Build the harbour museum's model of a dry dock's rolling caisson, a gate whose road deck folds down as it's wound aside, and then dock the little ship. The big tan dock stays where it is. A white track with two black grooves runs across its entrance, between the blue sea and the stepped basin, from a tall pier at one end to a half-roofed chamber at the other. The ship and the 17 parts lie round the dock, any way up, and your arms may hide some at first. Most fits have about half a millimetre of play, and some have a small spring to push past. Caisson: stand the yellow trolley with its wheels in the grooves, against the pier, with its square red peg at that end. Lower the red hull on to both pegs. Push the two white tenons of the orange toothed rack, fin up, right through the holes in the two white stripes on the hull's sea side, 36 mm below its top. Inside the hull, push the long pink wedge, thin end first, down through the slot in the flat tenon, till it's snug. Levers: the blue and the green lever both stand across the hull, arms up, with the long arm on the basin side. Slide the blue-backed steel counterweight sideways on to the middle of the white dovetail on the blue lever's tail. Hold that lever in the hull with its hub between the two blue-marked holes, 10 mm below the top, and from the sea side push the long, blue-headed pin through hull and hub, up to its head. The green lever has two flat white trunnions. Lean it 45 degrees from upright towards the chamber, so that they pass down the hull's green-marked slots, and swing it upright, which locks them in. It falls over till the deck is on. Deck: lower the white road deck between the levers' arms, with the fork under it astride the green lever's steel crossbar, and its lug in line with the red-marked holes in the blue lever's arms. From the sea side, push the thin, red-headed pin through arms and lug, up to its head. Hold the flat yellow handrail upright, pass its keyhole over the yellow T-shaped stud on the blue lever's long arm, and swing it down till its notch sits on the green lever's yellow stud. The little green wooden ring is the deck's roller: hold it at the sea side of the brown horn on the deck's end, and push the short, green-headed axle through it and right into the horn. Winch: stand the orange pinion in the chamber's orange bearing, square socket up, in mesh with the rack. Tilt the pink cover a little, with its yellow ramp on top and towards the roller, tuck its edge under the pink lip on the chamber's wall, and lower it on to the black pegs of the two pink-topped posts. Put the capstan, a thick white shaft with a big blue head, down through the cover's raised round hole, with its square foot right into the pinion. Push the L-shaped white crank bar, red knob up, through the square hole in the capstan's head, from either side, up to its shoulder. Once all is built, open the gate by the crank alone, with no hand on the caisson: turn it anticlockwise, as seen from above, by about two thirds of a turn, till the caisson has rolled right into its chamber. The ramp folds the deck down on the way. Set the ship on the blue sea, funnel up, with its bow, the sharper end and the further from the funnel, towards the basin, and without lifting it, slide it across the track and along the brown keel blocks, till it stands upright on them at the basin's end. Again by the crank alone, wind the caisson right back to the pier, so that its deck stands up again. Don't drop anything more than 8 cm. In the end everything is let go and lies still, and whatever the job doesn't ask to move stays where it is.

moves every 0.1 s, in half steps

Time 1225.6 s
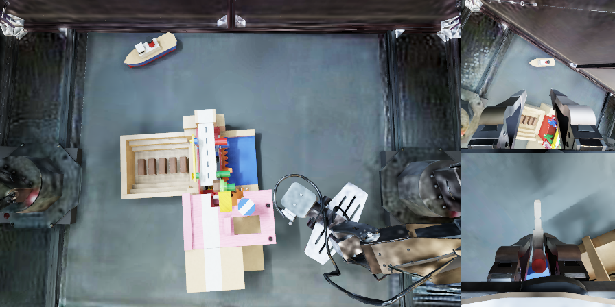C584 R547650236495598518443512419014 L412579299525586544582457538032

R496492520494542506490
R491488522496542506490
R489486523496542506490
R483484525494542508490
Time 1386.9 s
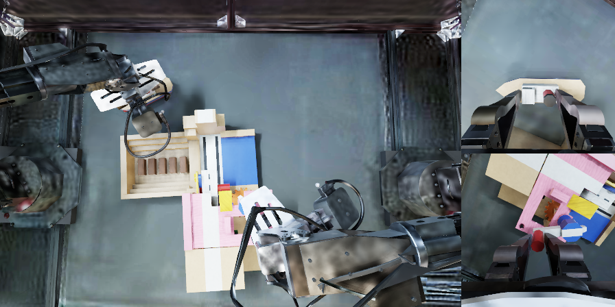C584 R516622229499600499451501587016 L446660306490598516587500549046

R498502507 L500506500
R498502507 L498508501
R499502504 L498508501
R499502504 L496510501
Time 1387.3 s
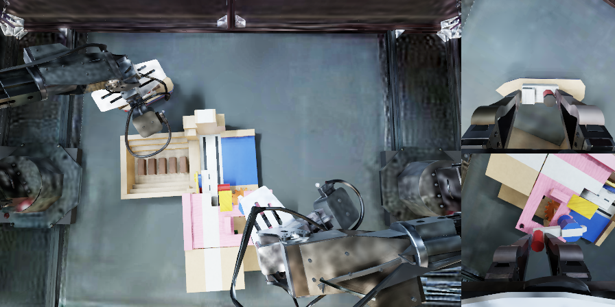C584 R516622229499600499451501587016 L446661306491598517587500549046

R498500507 L496512499
R498502507 L496512499
R498502507 L496512499
R497502505 L496510499
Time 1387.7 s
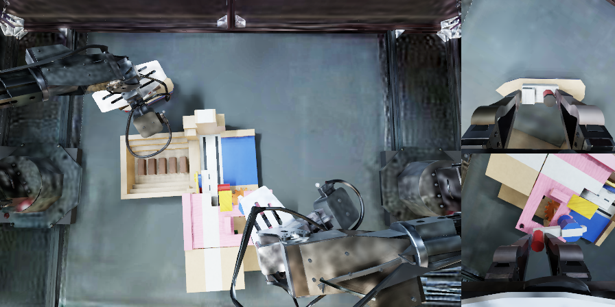C584 R516622229499600499451501587016 L446662306491598517587499549046

R499502504 L496508499
R498502507 L496506499
R498500507 L496506499
R498502507 L496506499
R497502505 L498504501
R497502505 L498504501
R499502504 L497504499
R497502505 L497504499
R497502505 L497504499
R498502507 L497504499
R499502504 L497504499
R499502504 L497504499
R498502507
R498502507 L497504499
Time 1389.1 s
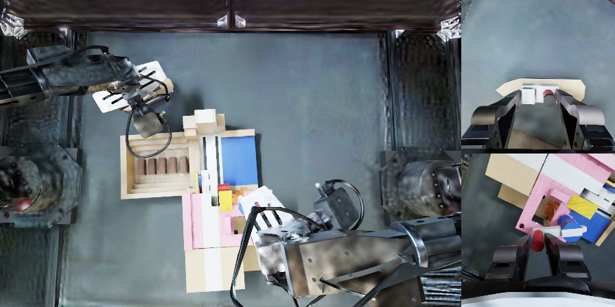C584 R516622229499600499451501587016 L446662306491598517587500549046

R498502507 L498502501500500500515
R498502507 L501498502500500500515
R499502504 L500498500500500500513
R499502504
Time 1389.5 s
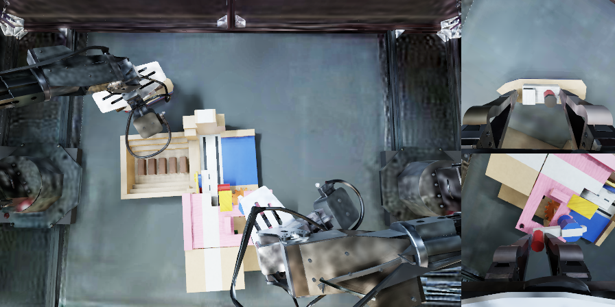C584 R516622229499600499451501587016 L446662306490598517587500548059

R498502507
R498502507
R498502507
R499502504
R497502505
R498502507
R497500505
R497500505 L503498501
R498502507
R497502505
R497502505
R498502507
R497502505
R497502505
R497502505
R497502505 L502498499497500497500
R498502507 L502498499492500494500
R497502505 L501498502489500493500
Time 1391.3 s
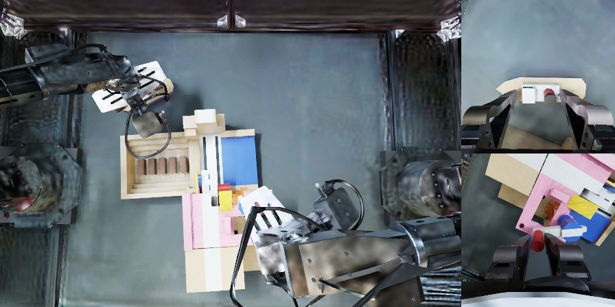C584 R516622229499600499451501587016 L446662305493599514588500548059

R497502505 L499498504487500494500
R497502505 L501496504487500494500
R497502505 L501496502487498494500
R497502505 L501496504489498493500
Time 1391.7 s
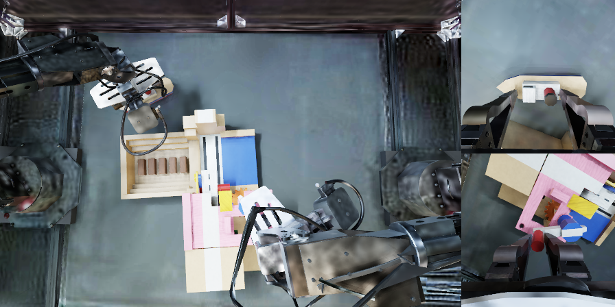C584 R516622229499600499451501587016 L446662305497600506588500548059

R498502507 L499496504489498493500
R497502505 L502496506489498493500
R497502505 L502496506489498493500
R497502505 L502496506487500494500
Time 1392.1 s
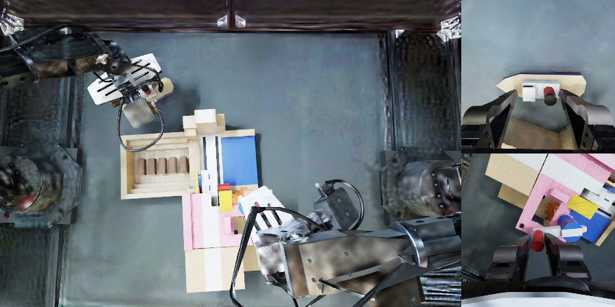C584 R516622229499600499451501587016 L446662305501600499588500548059

R497502505 L499496504487500494500
R497502505 L499498504487498494500
R498502507 L499498504487498494500
R497502505 L501498504487498494500
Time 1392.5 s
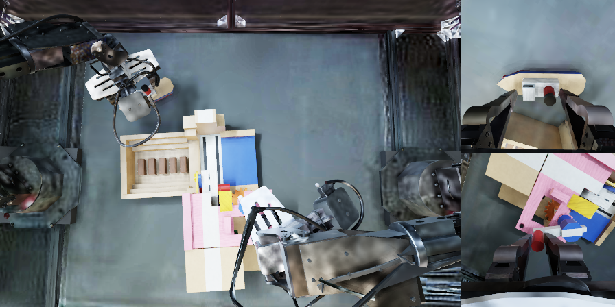C584 R516622229499600499451501587016 L446661305505600492587500548059

R497502505 L501498504487500494500
R497502505 L501498504487500494500
R497502505 L499498504487498494500
R497502505 L499500504490498495500
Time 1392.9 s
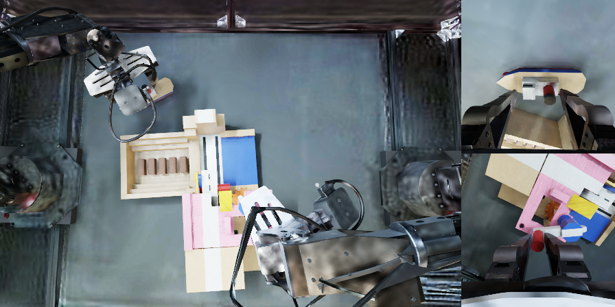C584 R516622229499600499451501587016 L446661305509598485587500549059

R497502505 L499500504490500495500
R498502507 L501500502490500495500
R497502505 L501500504490500495500
R497502505 L499502504490498495500
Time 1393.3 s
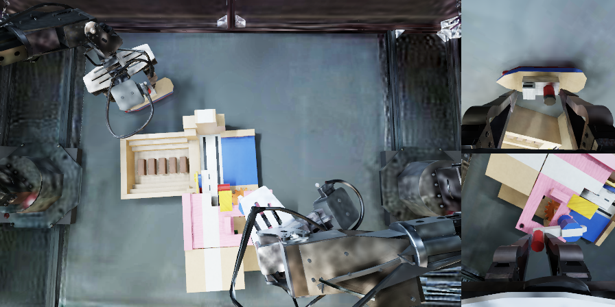C584 R516622229499600499451501587016 L446661305512597479588500548059

R497502505 L499500504492498494500
R497502505 L499500504490500495500
R497502505 L501500504490500495500
R497502505 L499500504491500497500
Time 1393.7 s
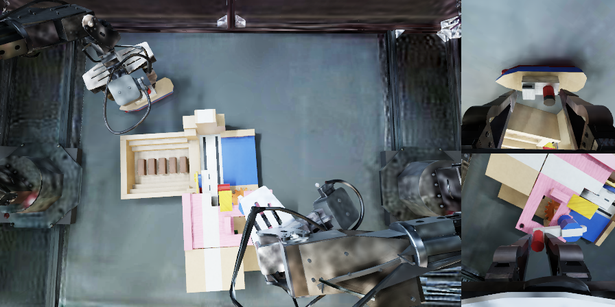C584 R516622229499600499451501587016 L446661305514596474587500548059

R498502507 L499500503491500497500
R497502505 L499500503490500495500
R497502505 L499500504492498494500
R497502505 L499500504490498495500
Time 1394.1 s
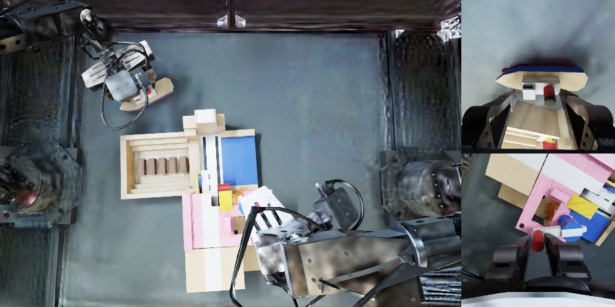C584 R516622229499600499451501587016 L446661305517594469587500549059

R497502505 L501500504490500495500
R497502505 L499498504490500495500
R497502505 L499500503490500495500
R497502505 L499498503490500495500
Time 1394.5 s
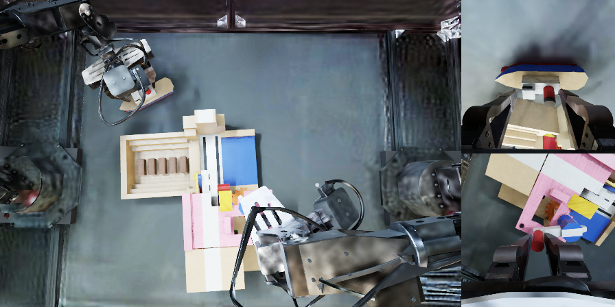C584 R516622229499600499451501587016 L446661305519591464587500549059

R498502507 L501498502490500495500
R497502505 L501500504490500495500
R497502505 L499500504490500495500
R497502505 L499498503492498494500
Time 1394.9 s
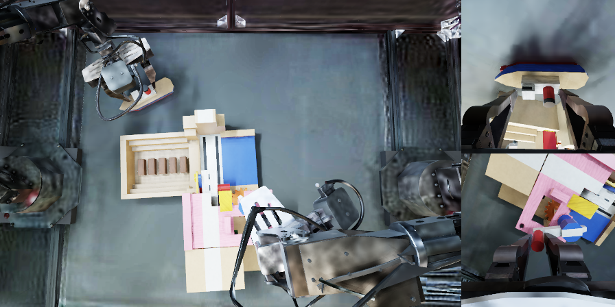C584 R516622229499600499451501587016 L447661305521589460588501548059

R497502505 L499498503492498496500
R497502505 L501500502495500497500
R497502505 L499498503495500497500
R497502505
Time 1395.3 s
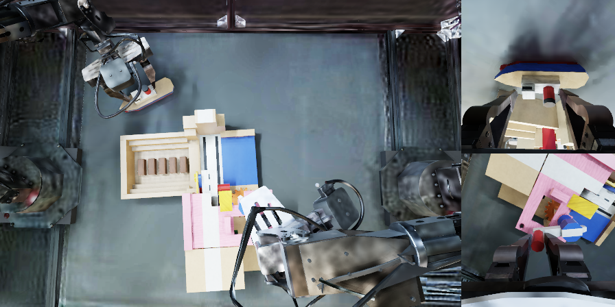C584 R516622229499600499451501587016 L447661304523587457587501549059

R497502505 L499500504
R498502507
R497502505
R497502505 L499498504
R497502505 L499498504
R497502505
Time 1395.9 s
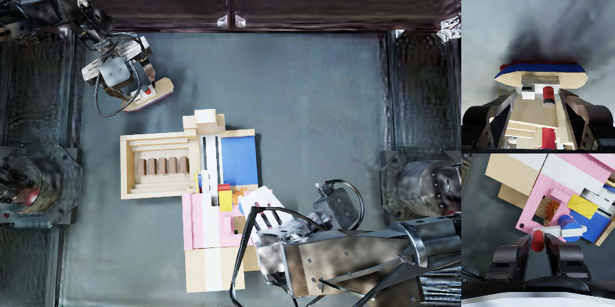C584 R516622229499600499451501587016 L447661305524587457587501549059

R497502505
R497502505
R497502505
R498502507
R497502505
R498502507
R497502505 L500500500500502500460
R497502505 L500500500500500500460
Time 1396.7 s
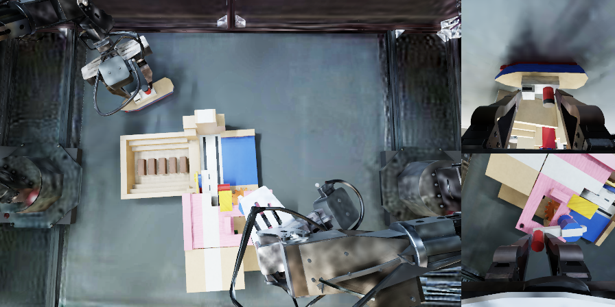C584 R516622229499600499451501587016 L446661305524587457587501549046

R497502505 L499500498500500500460
R497502505 L500500500500500500460
R498500507 L500500500500500500460
R497500505
R497502505
R497502505
R497502505
R497502505
R497502505
R497502505
R497502505
R497500505
R497500505
R497502505
R497502505
R497502505
R497502505
R497502505 L500484500
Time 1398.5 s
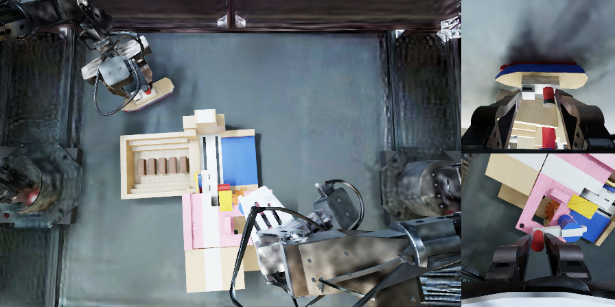C584 R516622229499600499451501587016 L446661305524587456587501549046

R497502505 L500468500
R497502505 L500454500
R497502505 L503444503
R497502505 L519448500505504496490
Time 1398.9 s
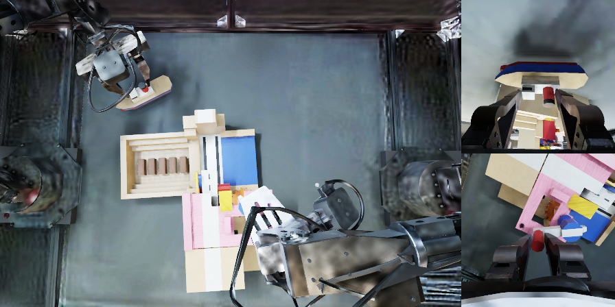C584 R516622229499600499451501587016 L447655305523586455588501548046

R497502505 L536454494506508492490
R497502505 L558454495507506489490
R498502507 L575452496508506487490
R497502505 L571456497508504487490
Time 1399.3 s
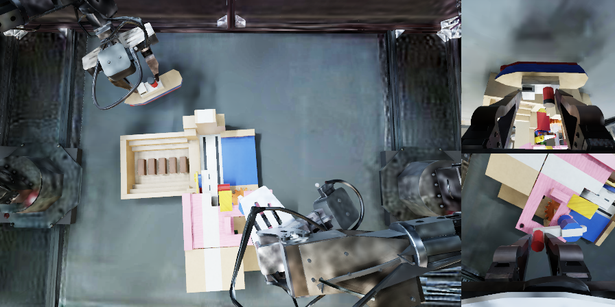C584 R516622229499600499451501587016 L455648305527586457589495545046

R497502505 L582448500508504485490
R497502505 L596436504508502480490
R497502505 L606428500508502478490
R497502505 L610424495508500478490
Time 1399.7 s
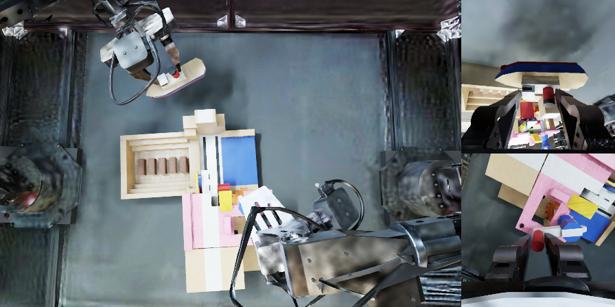C584 R516622229499600499451501587016 L470638306536585461588483544046

R498502507 L607420492508500478490
R497500505 L605414486506500479490
R497502505 L601410481505502477490
R497500505 L597408476504502475490
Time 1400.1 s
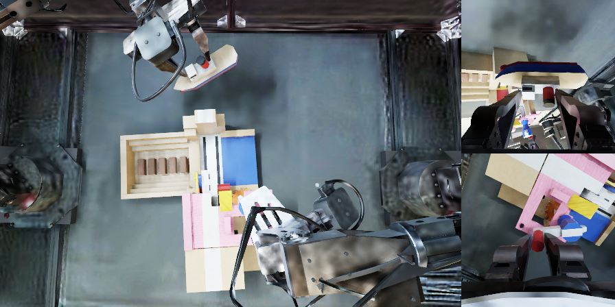C584 R516622229499600499451501587016 L487624305546581464585471543046

R497502505 L597412461501504478490
R497502505 L596414453500506481490
R497502505 L582440437497512491490
R497500505 L570468426496518499490
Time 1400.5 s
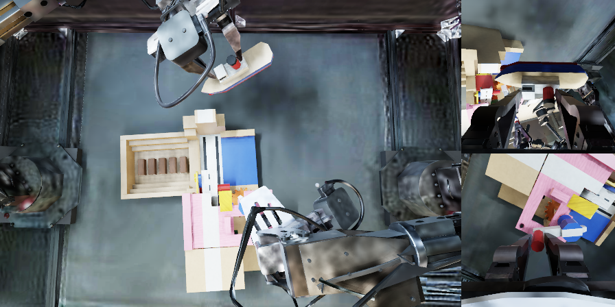C584 R516622229499600499451501587016 L500613299551577462584464541046

R497500505 L557484426497518505490
R498502507 L543506427497520511490
R497502505 L533520428499520517490
R497502505 L523526435499518517490
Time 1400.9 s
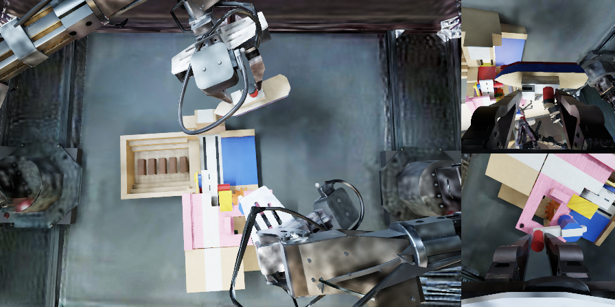C584 R516622229499600499451501587016 L507615287540579454591472531046

R497502505 L520530434500518519490
R497502505 L518534433501520521490
R497502505 L513524445501516515490
R497502505 L511522446503514514490
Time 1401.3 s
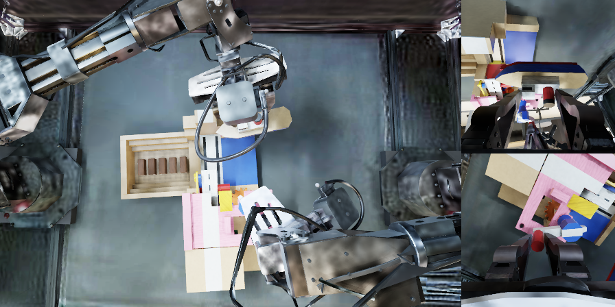C584 R516622229499600499451501587016 L510623277524583450597484520046

R497502505 L509518451503512514490
R497502505 L507516458502512512490
R497500505 L508510460503512508490
R497502505 L505508465503510508490
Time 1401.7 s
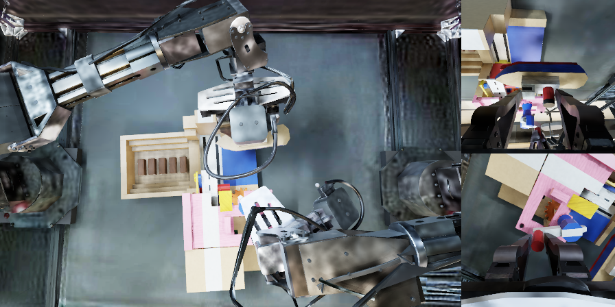C584 R516622229499600499451501587016 L510629271512585449599494513046

R497502505 L504506469504508507490
R497502505 L504500473503506503490
R497502505 L504496475503504501490
R497500505 L505496477503504501490
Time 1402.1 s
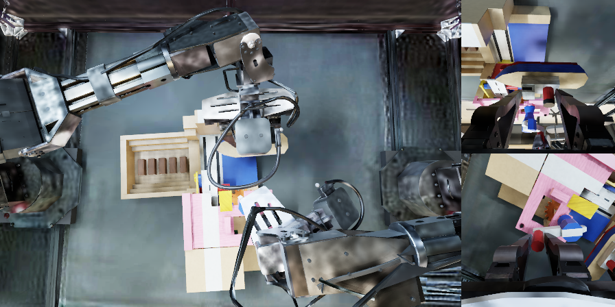C584 R516622229499600499451501587016 L510631268507586450599497510046

R498502507 L505498477501504504490
R497502505 L505496477
R497502505 L505494477503504501490
R497502505 L506494479503504501490
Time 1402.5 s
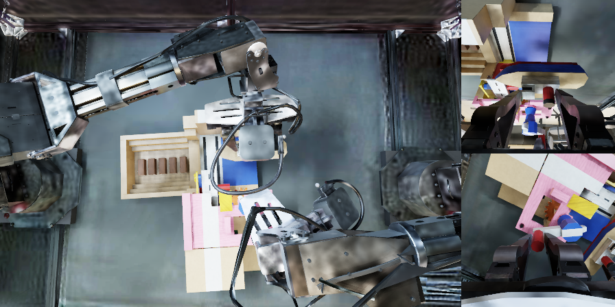C584 R516622229499600499451501587016 L510633266504586450600500508046

R497502505 L504492482
R497502505 L504490486
R497500505 L504488488
R497502505 L504486488
R498502507 L504486488
R497502505 L504486488
R497500505 L504486488
R497502505 L505486490
R497502505 L504486488
R497502505 L504486488
R497502505 L505486490
R497502505 L504486488
R497502505 L504486488
R497502505 L504498488
R497500505 L503510489
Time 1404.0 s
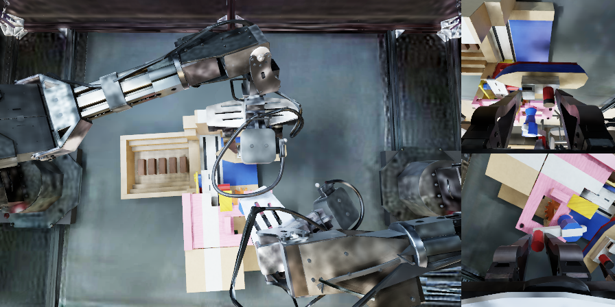C584 R516622229499600499451501587016 L510634265502586450600502507046

R497502505 L501520489
R497502505 L500522487
R497502505 L500522487
R497502505 L500522487501502496490
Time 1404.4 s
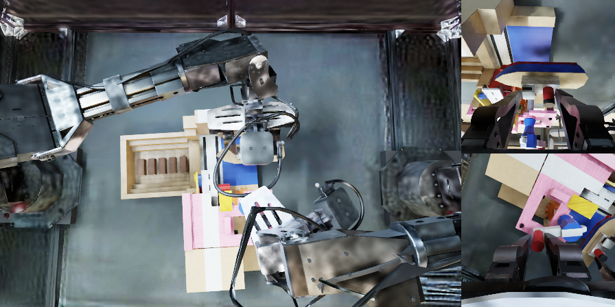C584 R516622229499600499451501587016 L510639265502587450600502508046

R497502505 L500524487
R498500507 L500524487499502496490
R497502505 L500520487
R498502507 L501520489
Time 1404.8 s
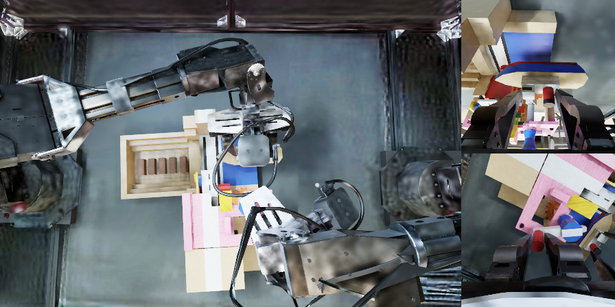C584 R516622229499600499451501587016 L510645265503586450600501507046

R497502505 L499514490
R497502505 L499512490
R498500507 L501510491499502496490
R497500505 L501510491
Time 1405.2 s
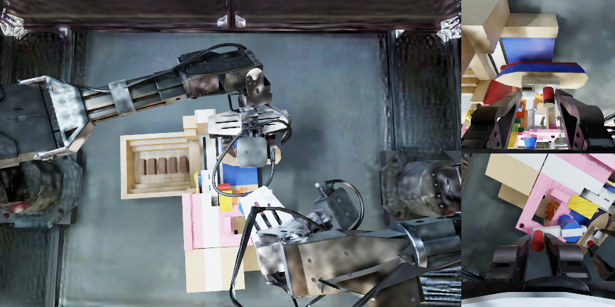C584 R516622229499600499451501587016 L510649265503586449600500507046

R497500505 L501504491
R497500505 L501502491
R497500505 L499504492
R497500505 L501504491
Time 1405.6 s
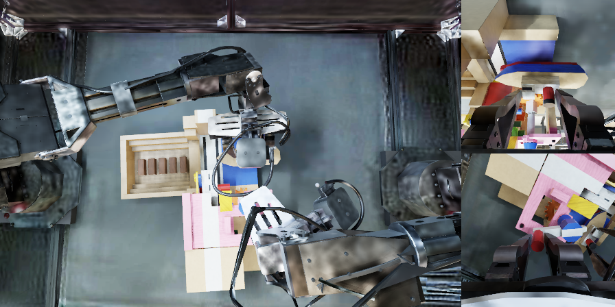C584 R516622229499600499451501587016 L510651265503586449600500506046

R497502505 L501502489
R497502505 L501498491
R497500505 L501494491
R497500505 L501492491
R497500505 L501494491
R497502505 L501492491
R497500505 L501494491
R497500505 L501494491
R497500505 L499494492
R497500505 L501492491
R497500505 L501492491
R497500505 L503492491
R497500505 L501492491
R497500505 L501492491
R497500505 L501490491
R497500505 L502490493
R497500505 L502492493
